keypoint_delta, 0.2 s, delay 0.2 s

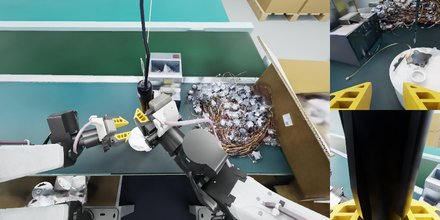R -49 330 197, -64 2 77, 77 0 64, 26. L -132 479 209, 88 25 41, 38 17 -91, 31. Camera 555, 1 86 51, 100 -1 0

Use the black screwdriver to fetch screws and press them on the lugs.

R515483516529492523489493488 L500468495500507497495508505
